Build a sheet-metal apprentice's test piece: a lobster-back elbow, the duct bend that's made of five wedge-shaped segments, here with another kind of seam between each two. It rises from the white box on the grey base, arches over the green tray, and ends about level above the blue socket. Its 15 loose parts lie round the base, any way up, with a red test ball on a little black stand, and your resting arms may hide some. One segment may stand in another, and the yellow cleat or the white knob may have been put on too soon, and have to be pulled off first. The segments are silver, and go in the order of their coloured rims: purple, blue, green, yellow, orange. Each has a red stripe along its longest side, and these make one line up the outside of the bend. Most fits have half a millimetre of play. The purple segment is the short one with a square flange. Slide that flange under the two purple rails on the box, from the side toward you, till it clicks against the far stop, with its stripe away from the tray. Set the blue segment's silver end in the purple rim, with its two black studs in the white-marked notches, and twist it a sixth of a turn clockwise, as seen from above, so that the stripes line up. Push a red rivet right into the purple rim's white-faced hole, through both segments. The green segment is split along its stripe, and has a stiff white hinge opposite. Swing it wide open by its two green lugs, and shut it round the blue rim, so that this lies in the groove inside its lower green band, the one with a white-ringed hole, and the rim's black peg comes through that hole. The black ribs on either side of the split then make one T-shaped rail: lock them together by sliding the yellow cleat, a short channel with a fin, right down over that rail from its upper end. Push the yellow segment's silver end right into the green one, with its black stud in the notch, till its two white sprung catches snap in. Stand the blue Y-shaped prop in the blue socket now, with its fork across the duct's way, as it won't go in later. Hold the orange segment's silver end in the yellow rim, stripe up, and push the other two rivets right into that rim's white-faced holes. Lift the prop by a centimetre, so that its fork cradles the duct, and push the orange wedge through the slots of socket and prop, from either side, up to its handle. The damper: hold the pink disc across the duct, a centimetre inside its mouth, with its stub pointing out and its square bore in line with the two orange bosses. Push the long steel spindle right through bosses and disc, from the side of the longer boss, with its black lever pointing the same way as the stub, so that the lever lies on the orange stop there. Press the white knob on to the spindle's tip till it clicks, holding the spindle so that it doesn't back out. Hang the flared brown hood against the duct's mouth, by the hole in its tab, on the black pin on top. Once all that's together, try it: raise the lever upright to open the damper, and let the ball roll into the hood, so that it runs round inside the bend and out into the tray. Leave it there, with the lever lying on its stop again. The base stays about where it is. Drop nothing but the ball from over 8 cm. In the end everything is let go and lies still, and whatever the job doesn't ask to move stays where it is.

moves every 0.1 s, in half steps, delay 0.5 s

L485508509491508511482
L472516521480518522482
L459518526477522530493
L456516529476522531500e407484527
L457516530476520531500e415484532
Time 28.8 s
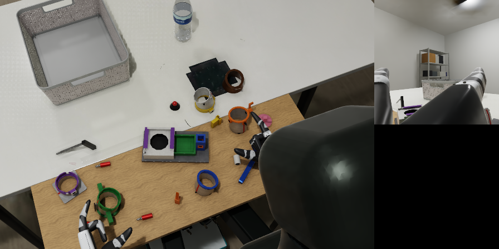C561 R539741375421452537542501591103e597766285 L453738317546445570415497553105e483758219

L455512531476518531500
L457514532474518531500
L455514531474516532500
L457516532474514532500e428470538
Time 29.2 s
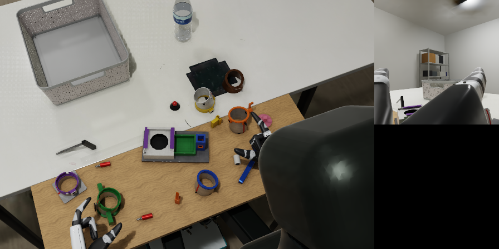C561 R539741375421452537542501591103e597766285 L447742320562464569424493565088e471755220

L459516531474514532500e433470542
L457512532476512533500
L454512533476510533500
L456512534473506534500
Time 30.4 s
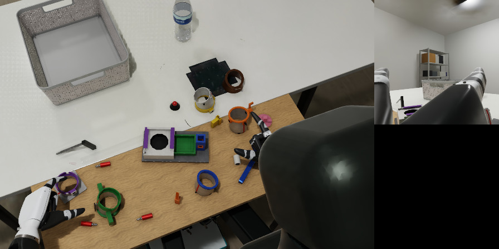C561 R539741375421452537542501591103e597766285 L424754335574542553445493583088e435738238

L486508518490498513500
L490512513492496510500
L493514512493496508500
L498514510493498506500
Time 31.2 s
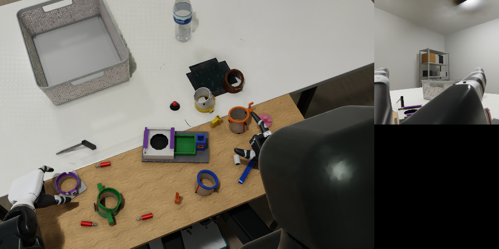C561 R539741375421452537542501591103e597766285 L412761344553574542441496581088e428731250

L501506503
hold
hold
hold
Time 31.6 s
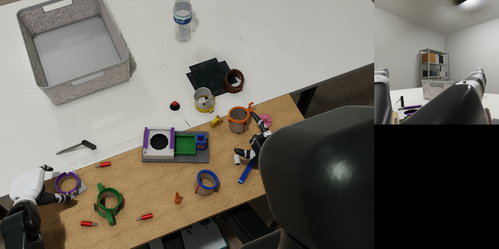C561 R539741375421452537542501591103e597766285 L411763345550577540441497580088e428731252

L502512505
L506520507
L510524506497500501500
L507516503
L506512502
L503512503
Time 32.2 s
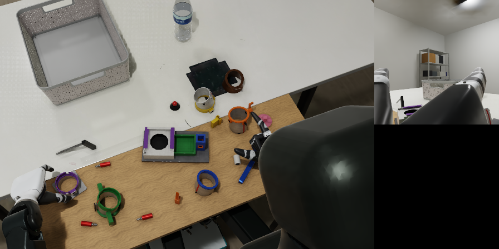C561 R539741375421452537542501591103e597766285 L411764345549578539440497580088e428732253

L505516504
L507516505
L507516505
L505510504
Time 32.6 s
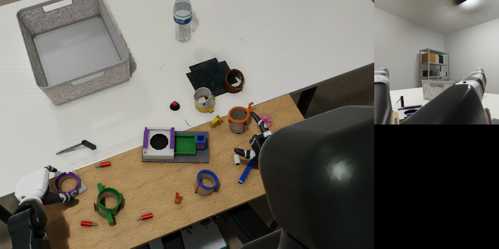C561 R539741375421452537542501591103e597766285 L412768346549578539440497580088e430733254

L504504502
hold
hold
hold
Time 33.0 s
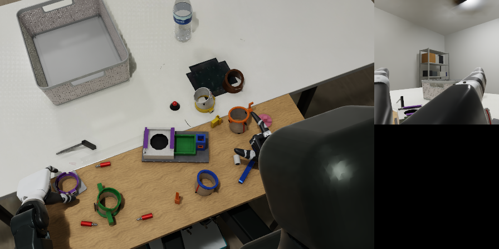C561 R539741375421452537542501591103e597766285 L413770347548578539440498580088e430734255

L500500500500498500460
L500500500500498500460
L502500501500500500460
L502500501500500500460
L500500500500500500460
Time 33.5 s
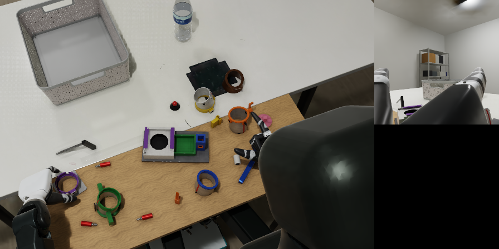C561 R539741375421452537542501591103e597766285 L413771347549578539440498580088e431734255

hold
hold
hold
hold
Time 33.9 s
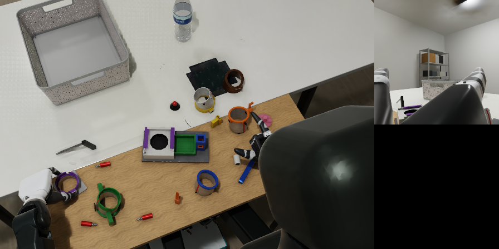C561 R539741375421452537542501591103e597766285 L413771347548578539439498580070e431734255

L508456501
L516412502500504500490
L538414513504514502490
L548434520506518502490
L563460520502520501490
L545478512502514501490
L548482515503516499490e511510520
L561484514501518498490e514514525
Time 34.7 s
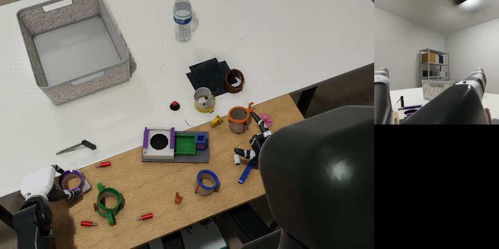C561 R539741375421452537542501591103e597766285 L417761348550579536443498582070e430733255

L575478522503522499490
L549482518504516500490
L548486515502516501490
L561490514500518500490
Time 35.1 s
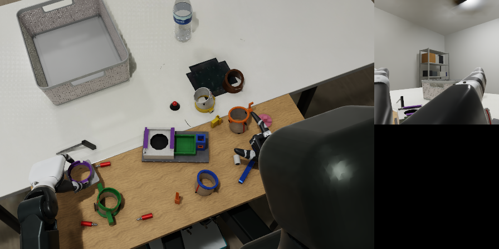C561 R539741375421452537542501591103e597766285 L426757350553579532451498587070e429731258

L576486520502522501490
L551490517503516499490
L552492515503516499490
L563496515502520501490
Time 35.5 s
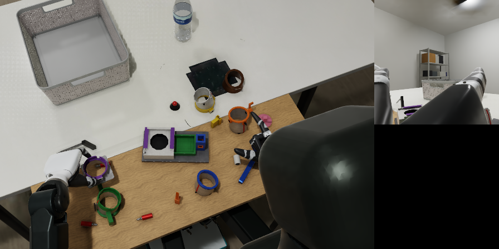C561 R539741375421452537542501591103e597766285 L437754353557578526461498592070e431733262

L577494519502524501490
L555496514501516498490
L552498515503516499490
L560502516502520501490
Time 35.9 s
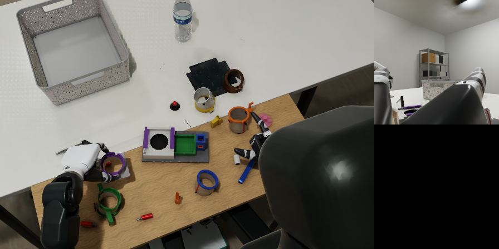C561 R539741375421452537542501591103e597766285 L449753355560578519472497596070e433734267

L564502518502520501490
L552500515501516498490e505492526
L539510511500512500490e501494518
L529516510502508501490
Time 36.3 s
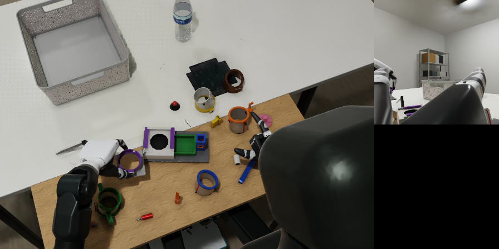C561 R539741375421452537542501591103e597766285 L460753358562578513484497599070e435735271

L523518507502506501490
L521516507500506500490
L517514505500506500490
L516510504
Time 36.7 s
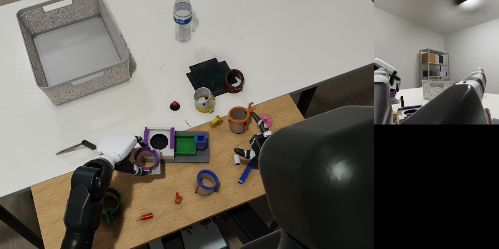C561 R539741375421452537542501591103e597766285 L471754360563577505496497600070e437735276

L513508505501504498490
L513508505
L511510505500504500490
L511506505
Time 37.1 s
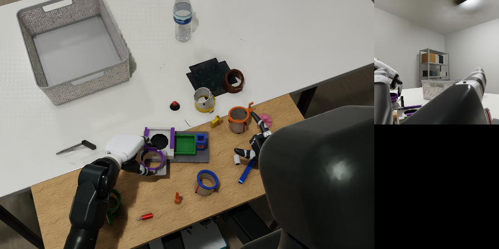C561 R539741375421452537542501591103e597766285 L475758361563578502500497600070e439736277

L507502503
hold
hold
hold
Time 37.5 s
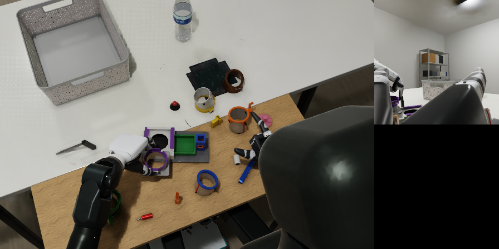C561 R539741375421452537542501591103e597766285 L477760362563577501502497600070e440737278

hold
L499502502
L499506502
L498508499
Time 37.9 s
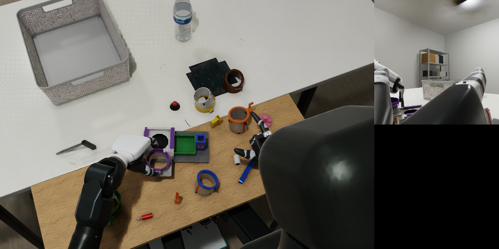C561 R539741375421452537542501591103e597766285 L478760362563577501503497600070e440737279

L500508500
L500508500501500503490
L500508500
L500508500
L498510499
L499510497
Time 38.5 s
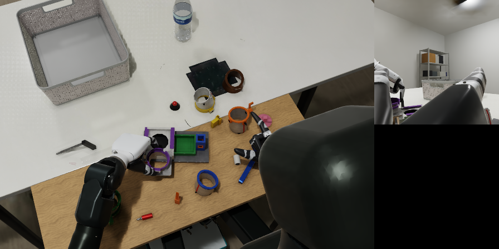C561 R539741375421452537542501591103e597766285 L478761362563578501503496600070e441737279

L499510497
L499508497
L499508497
L499506497
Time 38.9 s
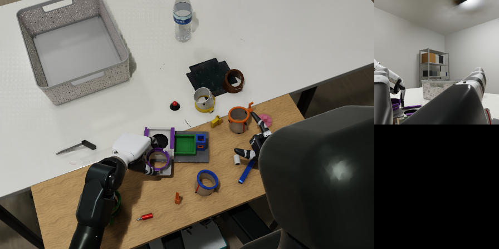C561 R539741375421452537542501591103e597766285 L478762363562578502503495600070e441737279

L499506497
L499506497
L500500500
hold
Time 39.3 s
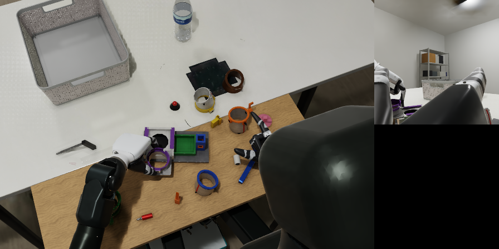C561 R539741375421452537542501591103e597766285 L478762363562578502503494600070e441737279

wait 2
L500500504
L500500511499500502490
L500498515
L500498515
L499498513
L500498515
L499498517
L500500515
L500500500
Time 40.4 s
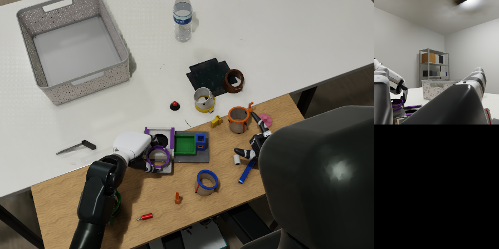C561 R539741375421452537542501591103e597766285 L478762365562578502503495600070e442737281

L500500500
hold
hold
hold
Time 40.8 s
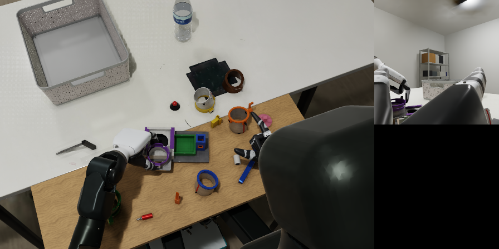C561 R539741375421452537542501591103e597766285 L477762367562579501504496600070e442736283

L502498501498502499490
L501496503494502500490
L499496508
L498498514
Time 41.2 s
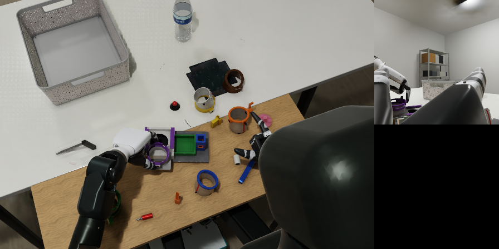C561 R539741375421452537542501591103e597766285 L477762367562579501504496600070e442736283

L502496512
L501498513
L503498514
L501498518
L501498518
L501498518
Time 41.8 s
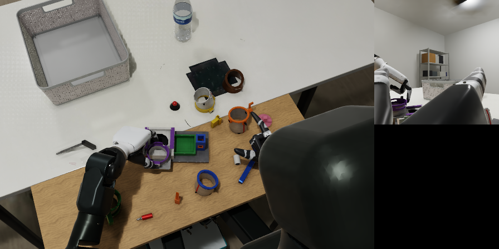C561 R539741375421452537542501591103e597766285 L477762368562579498505498600070e442735285

L502496516
L500496515
L500498515
L501498518
